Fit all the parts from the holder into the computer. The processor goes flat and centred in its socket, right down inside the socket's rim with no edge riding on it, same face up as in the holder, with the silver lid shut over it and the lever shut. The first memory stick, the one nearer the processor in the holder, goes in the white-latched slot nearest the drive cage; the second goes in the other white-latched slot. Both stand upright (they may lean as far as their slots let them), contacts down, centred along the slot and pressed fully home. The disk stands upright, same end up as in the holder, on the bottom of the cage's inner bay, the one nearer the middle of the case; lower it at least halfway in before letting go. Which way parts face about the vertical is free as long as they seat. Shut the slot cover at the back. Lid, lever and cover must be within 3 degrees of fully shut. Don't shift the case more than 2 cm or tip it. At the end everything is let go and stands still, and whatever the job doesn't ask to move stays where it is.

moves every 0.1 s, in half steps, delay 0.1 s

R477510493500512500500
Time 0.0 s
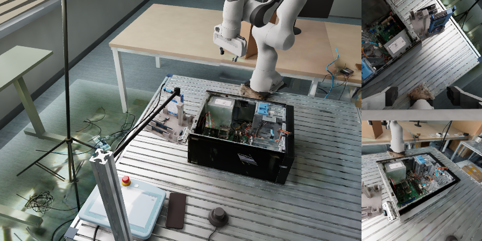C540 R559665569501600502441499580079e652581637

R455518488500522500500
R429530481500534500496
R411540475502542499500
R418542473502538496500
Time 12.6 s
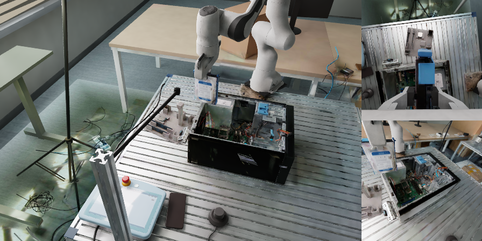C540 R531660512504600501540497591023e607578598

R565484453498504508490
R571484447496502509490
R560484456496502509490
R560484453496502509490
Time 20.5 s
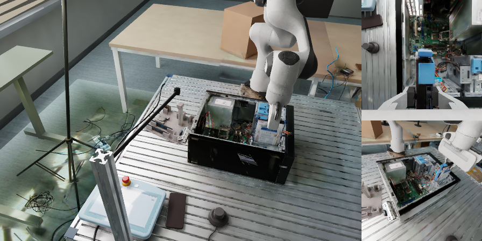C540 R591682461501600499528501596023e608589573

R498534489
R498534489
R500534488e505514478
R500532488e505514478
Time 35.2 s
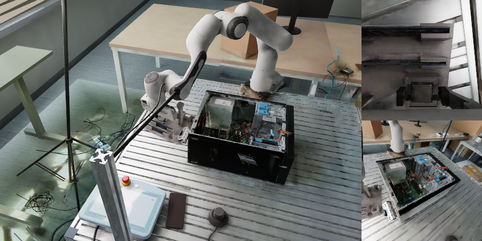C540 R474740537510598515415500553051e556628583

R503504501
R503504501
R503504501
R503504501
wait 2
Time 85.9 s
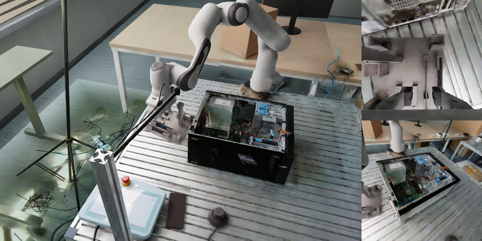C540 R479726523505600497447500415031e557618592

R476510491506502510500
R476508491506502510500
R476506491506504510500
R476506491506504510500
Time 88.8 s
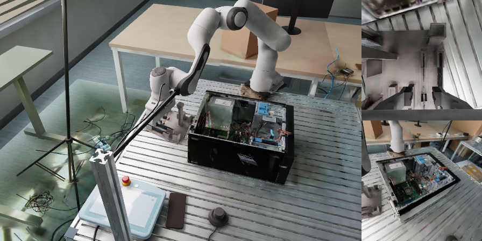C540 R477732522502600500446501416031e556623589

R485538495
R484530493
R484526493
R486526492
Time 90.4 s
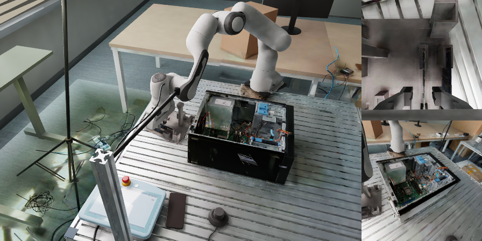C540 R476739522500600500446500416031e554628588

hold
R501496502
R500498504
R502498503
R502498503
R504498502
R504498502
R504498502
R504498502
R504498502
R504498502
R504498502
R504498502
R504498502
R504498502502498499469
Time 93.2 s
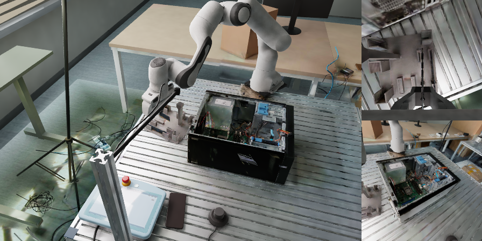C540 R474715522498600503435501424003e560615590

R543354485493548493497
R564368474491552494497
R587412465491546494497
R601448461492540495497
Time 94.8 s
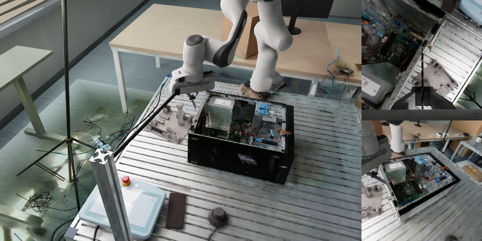C540 R514687510499600504403500476003e587589591

R589496457489526497497
R575496461491522496497
R579494460491522496497
R582494458489524497497
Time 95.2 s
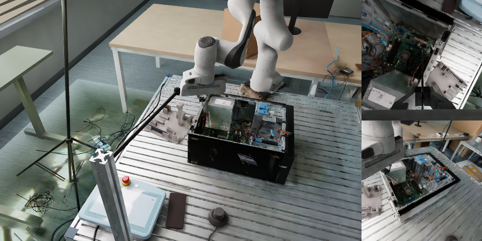C540 R527687505499600504401499488003e593586591

R589496454489526497497
R576496460489520497497
R579496460491522496497
R581494459490524495497
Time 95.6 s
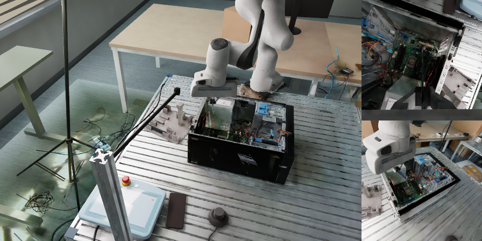C540 R538687501498600504400498498003e597584590

R589494454490526495497
R575494458490522495497
R578496459489522497497
R582496458488524496497
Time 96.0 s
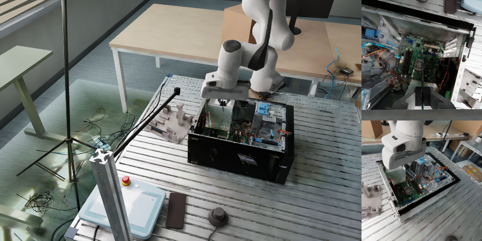C540 R550687497498600504400498509003e601583590

R590496456490526495497
R577496461490522495497
R571516463490520495497
R567536463490520495497
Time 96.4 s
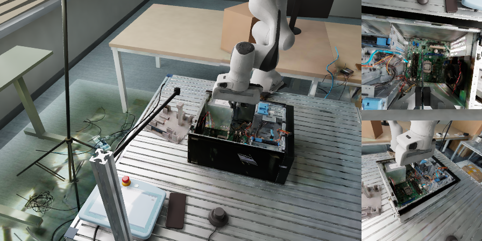C540 R561687493498600503402497519003e604582589

R568556462491520494497
R552576466491514494497
R531592467492508495497
R512604469493504497497
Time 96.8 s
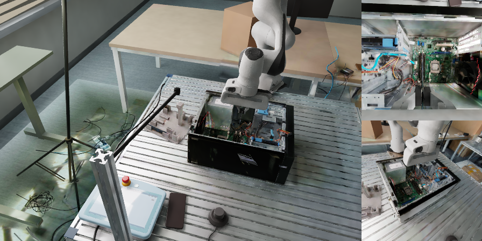C540 R569694492499600502404498526003e604583588

R499588472495504496497
R495590473495502496497
R494592471494502499497
R494600471494502499497
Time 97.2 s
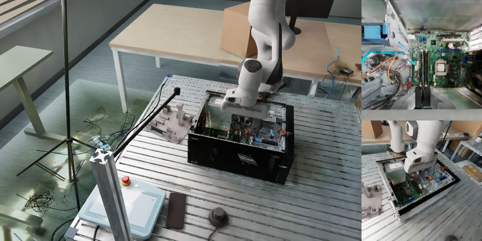C540 R570708492500600502404499528003e599587582

R498584471494500499497
R499582472e473546446
R496574472494500499497e478544450
R495566470494502501497
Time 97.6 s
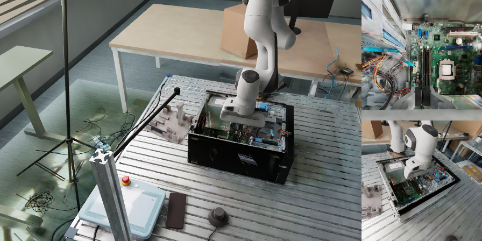C540 R570719492501600502404500528003e595592577

R494552468
R494546468
R493542469
R493540469
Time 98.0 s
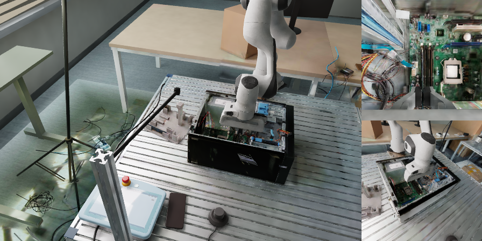C540 R571725493500600502404500528003e594594573

R491538470
R493536469
R494534471
R496532474
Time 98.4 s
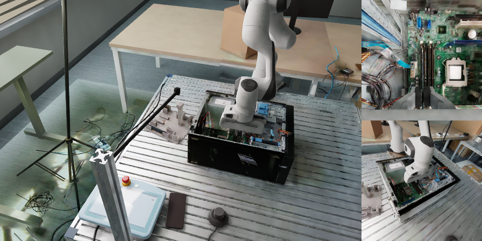C540 R571729493500600502404500528003e593596572

R495532477
R495528477
R494522475
R496518474
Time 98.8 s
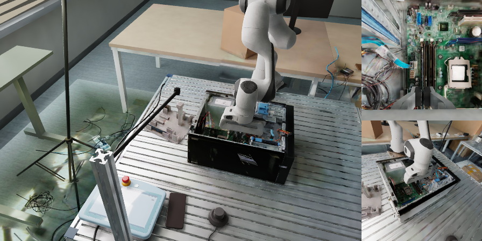C540 R571731493500600502404500528003e592597571

R495516473
R495514473
R493514474
R495514477
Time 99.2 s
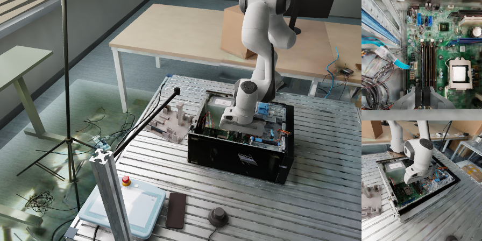C540 R571731492500600500404500528003e592598570

R497512483
R496508490
R497504495
hold
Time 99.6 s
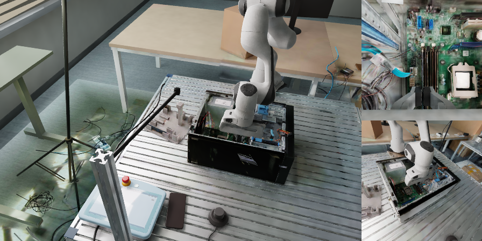C540 R570733490500600499404500528003e591600569

R498496501
R501494502
R502496503
R502496503
R502496503
R502496503
R502496503
R502496503
R502496503
R502496503
R502496503
R502496503
R502496503
R502496503
R502498503
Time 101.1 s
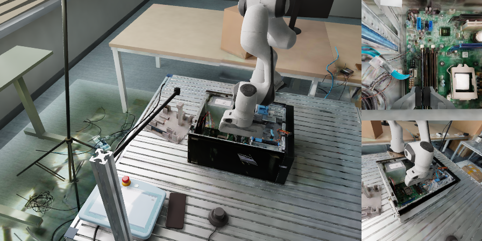C540 R570733489500600499404500528003e591600569

hold
hold
hold
R500504500
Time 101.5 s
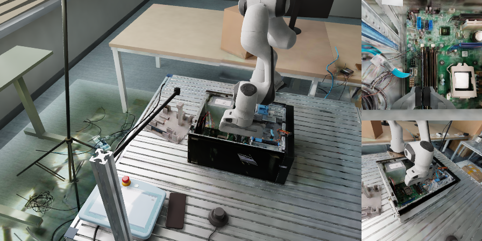C540 R570733490500600499404500528003e591599569

R498506501
R499510503
R499512503
R498512501
R497510499
R496508498
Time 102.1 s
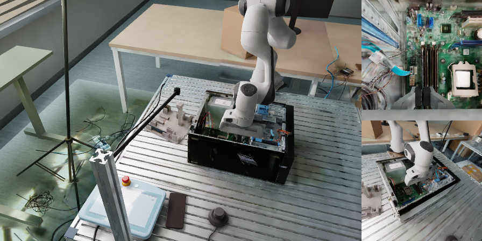C540 R571733491500600500404500528003e591599569

R495508496
R495508496
R495508496
R495508496
R498508497
R498508497
R500506496
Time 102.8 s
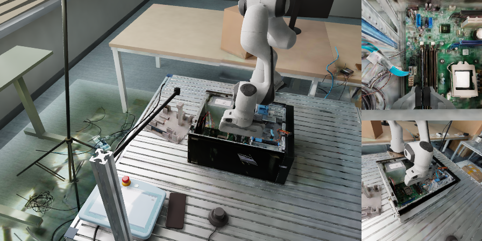C540 R570734491500600499404500528003e591600569

R500504496
R500504496
R500504496
R500504496
R500504496
R500504496
R499502498
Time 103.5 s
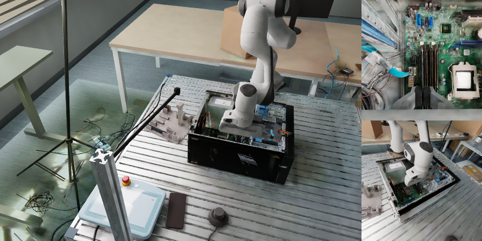C540 R570734490500600499404500528003e591600568

hold
R500496500
R500492500
R500492500
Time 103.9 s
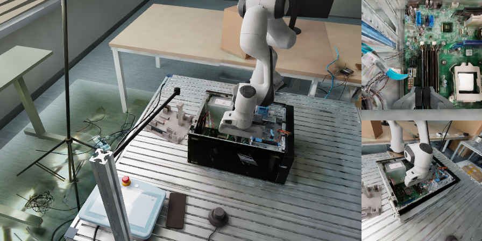C540 R570735490500600499404500528003e590601568

R501492502
R500494504
R500494504
R500494504
R503500505
R505504508502498503497
R505506508
R505510508
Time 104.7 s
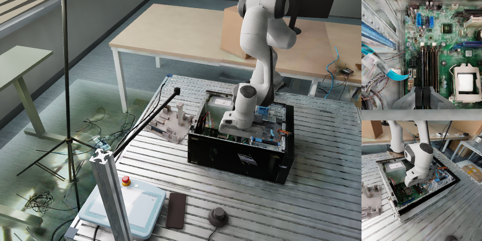C540 R570735490499600499404499528003e591601567

R505514508
R504516507
R504520507
R503522505
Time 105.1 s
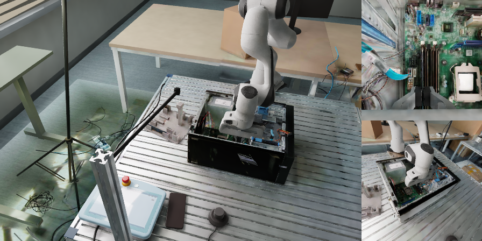C540 R571736490498600500404498528003e591601567

R503526505
R503528505
R503532505
R504536507
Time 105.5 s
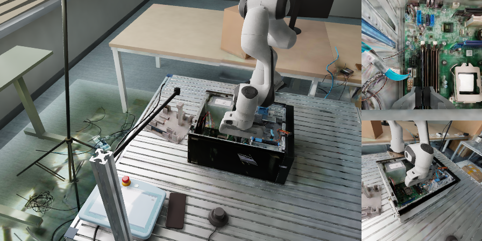C540 R570736490498600500404498527003e591601567

R504540507
R500500500500500500497
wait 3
R500500500500500500514
R500500500500500500514
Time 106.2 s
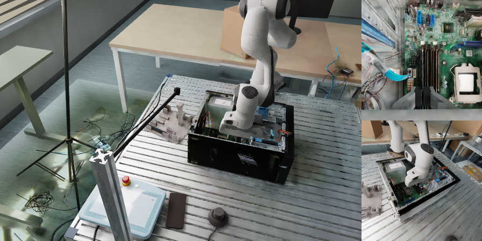C540 R570736490497600499404498527004e592601567

R500500500500500500513
hold
hold
hold
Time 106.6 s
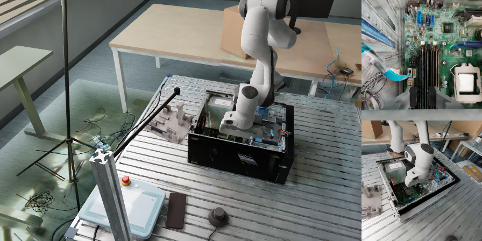C540 R570736490497600499404498527017e592601567

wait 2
R500482500
R500464500
R500424500
R502390503
R506360510503500498508
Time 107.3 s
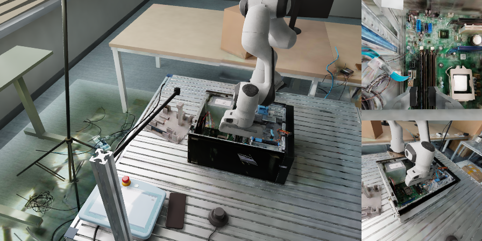C540 R569729488495600498404496527017e594597570

R508342516504500495508
R509336522503500493511
R511338526503498493506
R493358530502492492508
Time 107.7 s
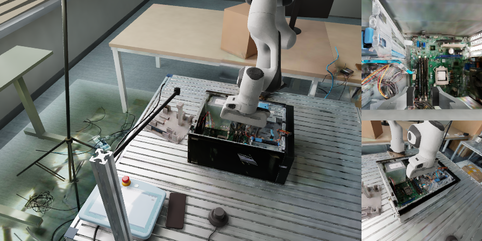C540 R569705487494600499405494529028e600588580

R474378535502486492505
R449422539504474491500
R432458538504466491500
R434484529503466489500
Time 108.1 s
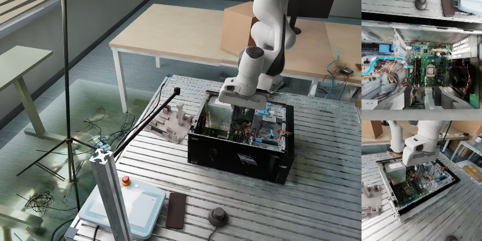C540 R561689491492600499402492520031e605582588

R429500523503464486500
R427504519503464486500
R422506515503462486500
R417510514502462487500
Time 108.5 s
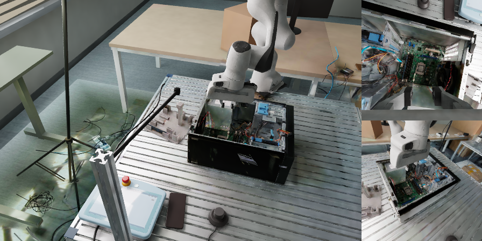C540 R549687496492600499400492503031e603582590

R411512513502462487500
R411512513502462487500
R411512513502462487500
R411512513502462487500
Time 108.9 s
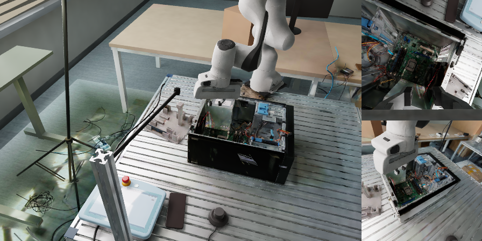C540 R535687500493600499401493485031e597584590

R411510513502462487500
R410510511502460487500
R409510512501460490500
R409512512501460490500
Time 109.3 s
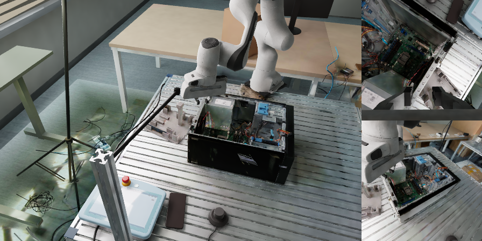C540 R521687503495600499406495467031e591587589

R407512513501460490500
R405512514502460492500
R404512512502460492500
R402512514502458492500
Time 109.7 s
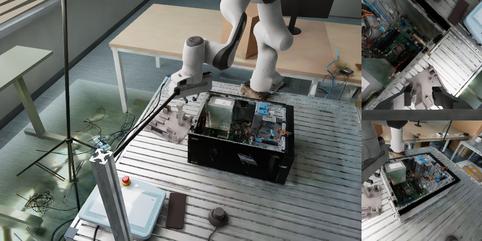C540 R508687506496600499413496451031e584591589

R401512515503458493500
R401512515503458493500
R399514516503458493500
R399518516502456492500
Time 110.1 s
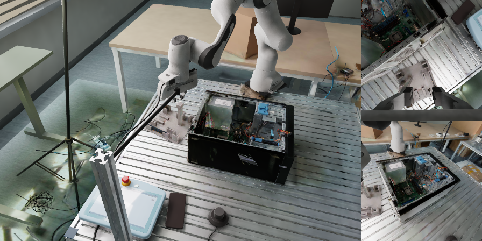C540 R493687510497600500424497436031e577597589

R407520513500460493500
R410532511500456493500
R412546510500454493500
R435542505500462493500
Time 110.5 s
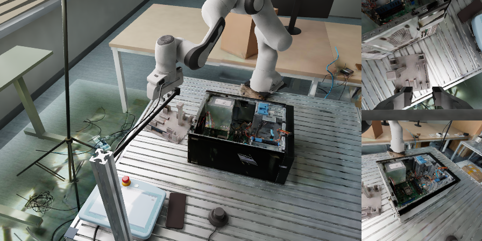C540 R482689512497600500436499424031e570603588

R446560503500474493500
R456574501499484494500
R459584502499488494500
R468594501499490494500
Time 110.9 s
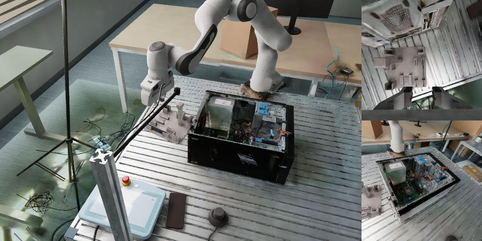C540 R474699514499600502444501417031e563612586

R474600500498492497500
R479600497496492498500
R483578496496492498500
R486568497497494499500
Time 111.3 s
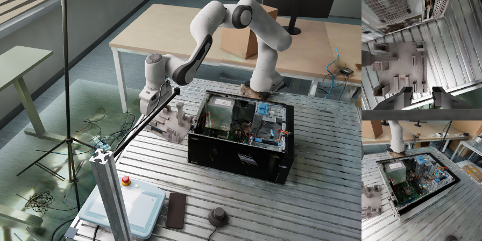C540 R472713514500600502444502417031e559620585

R488556496496494500500
R488550496496494500500
R490544495497494499500
R491540496497494499500
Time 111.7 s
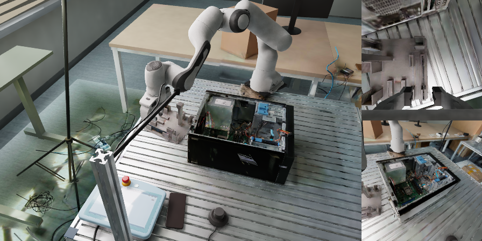C540 R472720514500600501445501417031e558624584

R488534496498494501500
R488532496498494501500
R491530496498494501500
R491530496498494501500
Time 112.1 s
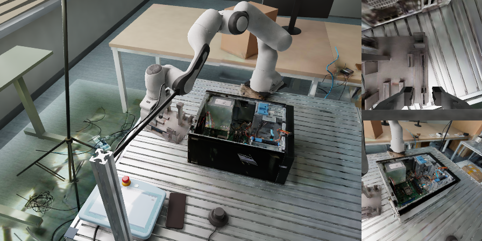C540 R472723514500600501445501417031e557626584

R491530496497494499500
R491524496
R490518495e498518489
R490514495e498516489
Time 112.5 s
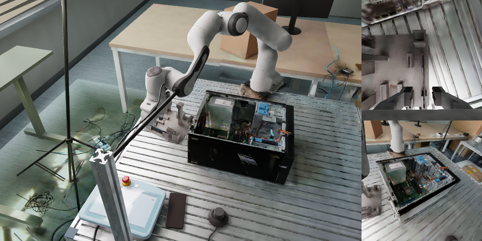C540 R472726515500600501445501417031e557627584

R491510494497494499500
R495510492496494498500
R495508492496494498500
R494510494496496498500
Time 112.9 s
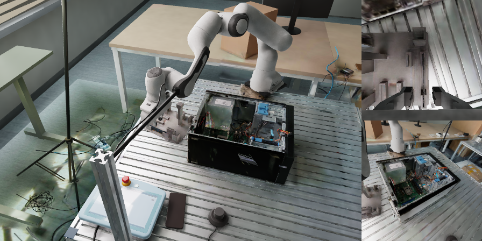C540 R471727514499600502446501416031e557628583

R497508495
R498504497
hold
hold
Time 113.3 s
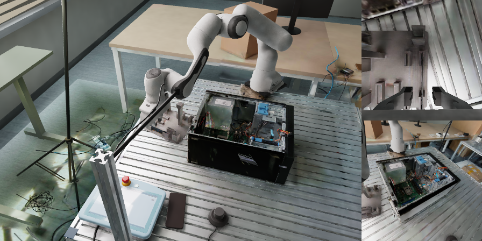C540 R470728514500600501447500415031e556629582

hold
hold
hold
R504500502
R504500502
hold
hold
R504498502
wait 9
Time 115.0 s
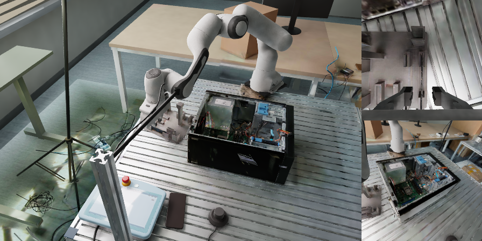C540 R471728514500600501447501415031e556629582

hold
hold
R496520500
R493534500
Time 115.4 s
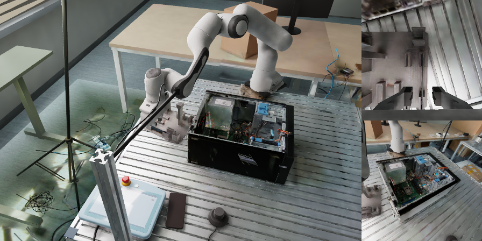C540 R471727514500600501447501415031e557629582

R492544498497502499500
R491548494
R491548494
R490542492
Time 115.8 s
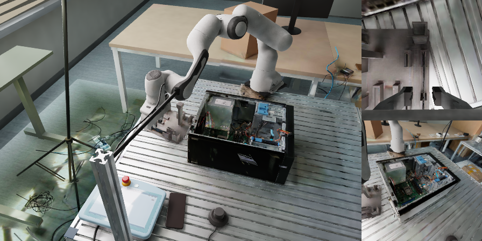C540 R471731515500600501447501415031e556630582

R488536491
R488528491
R488526491
R490526492
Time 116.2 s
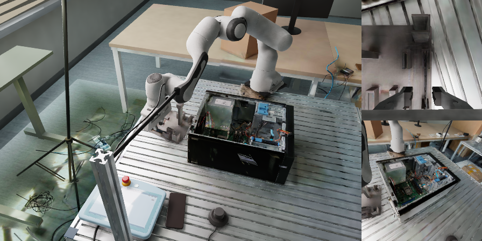C540 R471735515501600500447501415031e555632582

R490528492
R490524492
R490520492
R490516492
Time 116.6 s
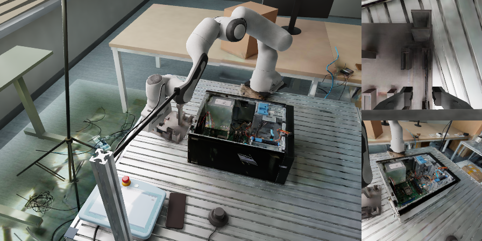C540 R472737515501600500447501415031e555633582

R489514490
R489512490
R489512490
R489512490
R490510492
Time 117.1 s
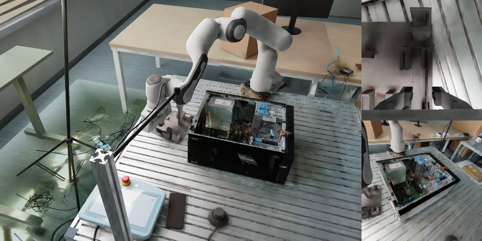C540 R471738515501600500447500415031e555634582

R494506494
R498502497
hold
hold
